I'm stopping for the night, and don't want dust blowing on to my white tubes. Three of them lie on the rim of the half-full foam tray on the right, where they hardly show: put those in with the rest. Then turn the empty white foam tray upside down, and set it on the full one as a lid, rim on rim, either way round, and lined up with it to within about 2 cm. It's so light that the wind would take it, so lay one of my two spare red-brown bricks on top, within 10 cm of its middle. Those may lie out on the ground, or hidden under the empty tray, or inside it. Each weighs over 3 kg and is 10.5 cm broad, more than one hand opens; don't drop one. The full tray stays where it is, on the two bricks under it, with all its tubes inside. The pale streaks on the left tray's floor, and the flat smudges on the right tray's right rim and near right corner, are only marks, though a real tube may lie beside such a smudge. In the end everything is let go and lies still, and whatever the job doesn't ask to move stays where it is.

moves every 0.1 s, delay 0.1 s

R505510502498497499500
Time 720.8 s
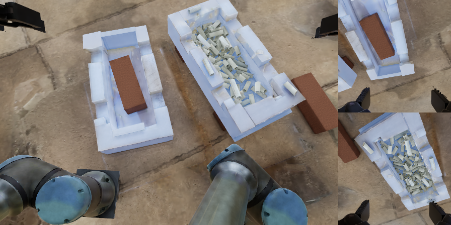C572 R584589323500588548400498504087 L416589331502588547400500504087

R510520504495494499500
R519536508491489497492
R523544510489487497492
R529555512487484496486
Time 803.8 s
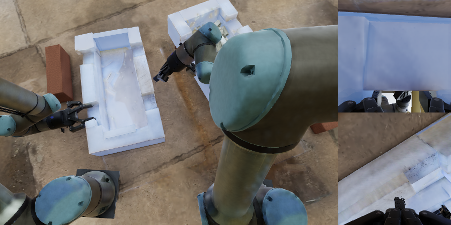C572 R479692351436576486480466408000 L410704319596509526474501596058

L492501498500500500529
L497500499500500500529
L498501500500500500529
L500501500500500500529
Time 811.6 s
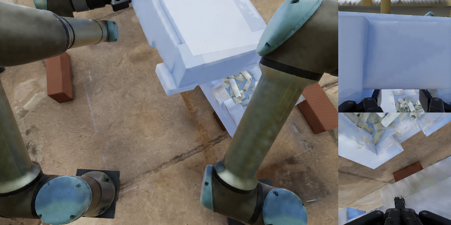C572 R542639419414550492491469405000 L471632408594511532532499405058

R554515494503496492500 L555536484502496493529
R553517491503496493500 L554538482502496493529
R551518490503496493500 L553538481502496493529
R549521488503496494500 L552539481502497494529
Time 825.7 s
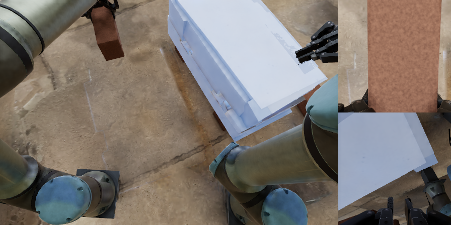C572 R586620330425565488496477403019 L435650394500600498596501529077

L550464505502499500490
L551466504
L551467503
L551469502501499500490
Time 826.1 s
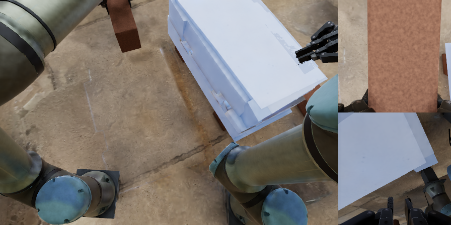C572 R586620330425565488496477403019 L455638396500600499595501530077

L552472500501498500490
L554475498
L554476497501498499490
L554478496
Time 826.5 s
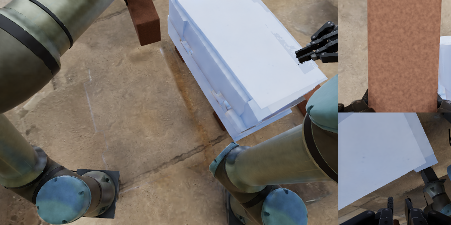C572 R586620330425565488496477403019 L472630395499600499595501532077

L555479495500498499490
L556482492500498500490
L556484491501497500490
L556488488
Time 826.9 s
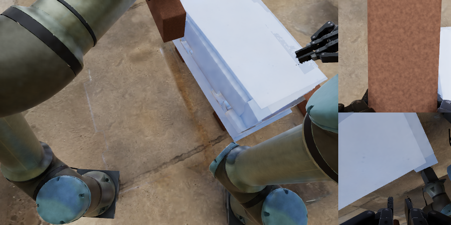C572 R586620330425565488496477403019 L494624392499600499594501535077

L555489488501498499490
L555492485500498499490
L555493485
L556495483501498500490
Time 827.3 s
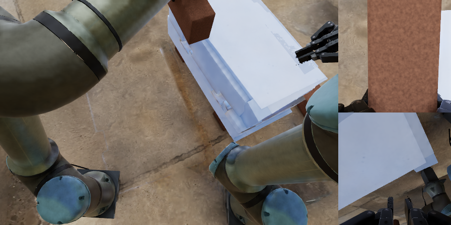C572 R586620330425565488496477403019 L513622387499600499593501538077

L555496484501498500490
L552496484501497500490
L550495485
L547496485501498499490
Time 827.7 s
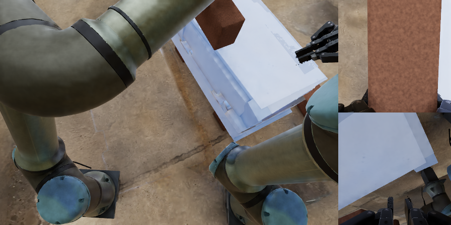C572 R586620330425565488496477403019 L530622382499600499592501540077

L545497486
L540499488500498499490
L538500489
L533503490500498499490
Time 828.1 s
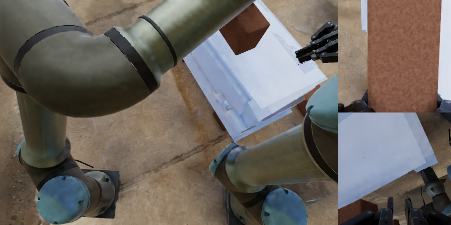C572 R586620330425565488496477403019 L547623376499600499590501543077

L531505490
L526508492
L523509493
L516511495
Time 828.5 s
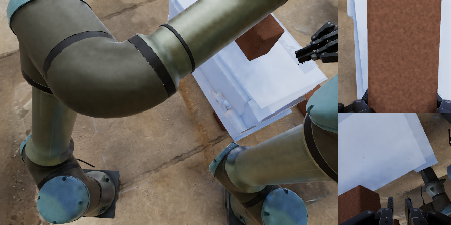C572 R586620330425565488496477403019 L556627373499600499590501543077

L512512496
L507512498
L505510499
L502507499
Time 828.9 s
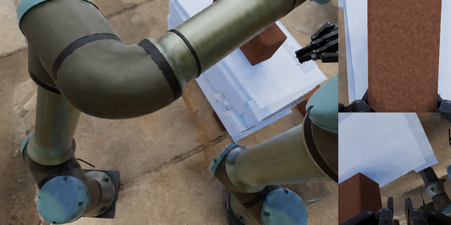C572 R586620330425565488496477403019 L559632372499600499590501543077

L502504499
L502502499
L502498500
L501499499
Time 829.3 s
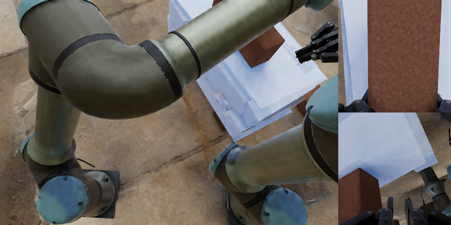C572 R586620330425565488496477403019 L559634372499600499590501543077

L501499500
L501498500
L502495500
L501495500
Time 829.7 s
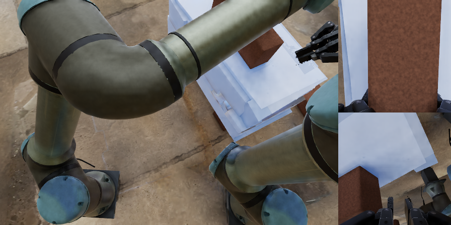C572 R586620330425565488496477403019 L559635372499600499590501543077

L501495500
L501495500
L502494500
L502494500
L502494500
L501495500
L501495500
L501496500
L502497500
L502498500
L502498500
L501497499
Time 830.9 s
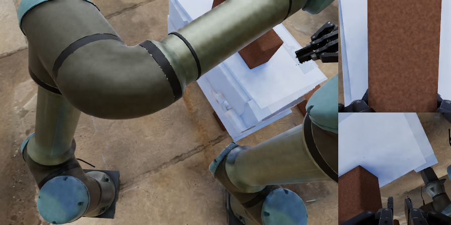C572 R586620330425565488496477403019 L559636372499600499590501543077

L501496500
L501496500
L501496500
L501496500
L501496500
L501496500
L501496500
L501496500
L501496499
L501497499
L501498499
L501499500
L501500500
hold
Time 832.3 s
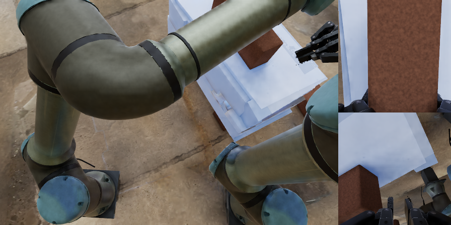C572 R586620330425565488496477403019 L559636372500600499590501543077

hold
hold
hold
L501499500501499500514
L501499500501499500510
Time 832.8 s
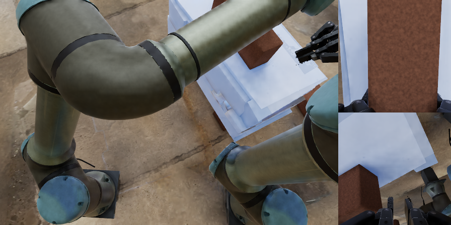C572 R586620330425565488496477403019 L559636372500600500590500544077

L500499499500499500510
L499501499499500501507
L499492499
L499482501
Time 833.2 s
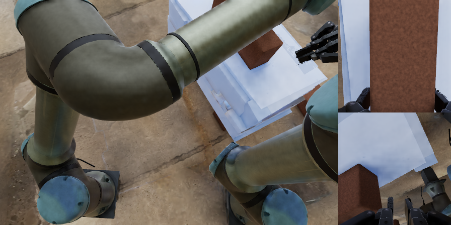C572 R586620330425565488496477403019 L560634372500600500590500544087

L499467500
L499461500
L497457497
L494459494
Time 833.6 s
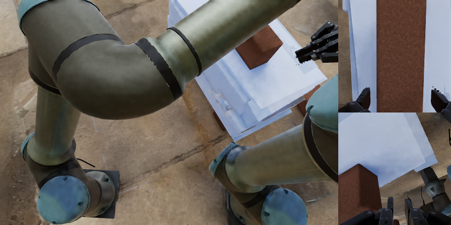C572 R586620330425565488496477403019 L559620372500600500590500544087

L483463483
L474463474
L468474467
L469481468
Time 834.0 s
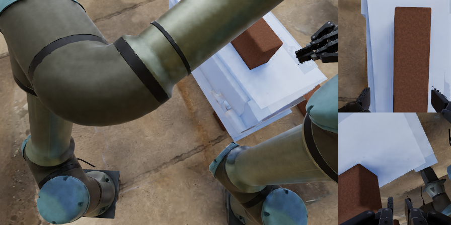C572 R586620330425565488496477403019 L553608365500600500590500544087

L475489474
L480491480
L491496490
L496499495
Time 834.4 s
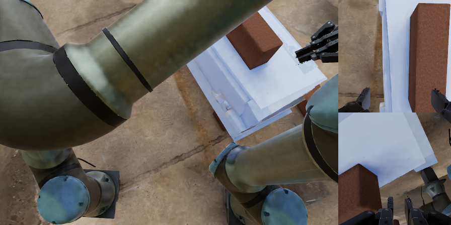C572 R586620330425565488496477403019 L544603356500600500590500544087

hold
hold
hold
hold
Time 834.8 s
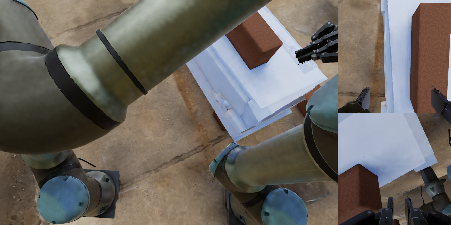C572 R586620330425565488496477403019 L544603356500600500590500544087

hold
hold
hold
hold
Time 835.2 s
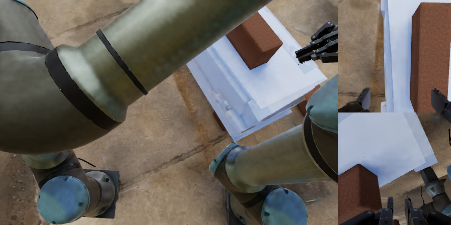C572 R586620330425565488496477403019 L544603356500600500590501544087

hold
hold
hold
hold
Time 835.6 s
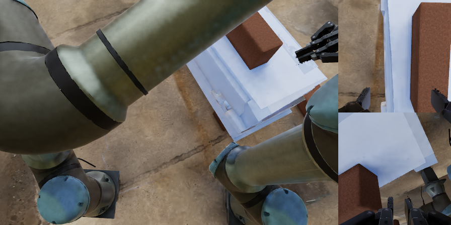C572 R586620330425565488496477403019 L544603356500600500590501544087

done
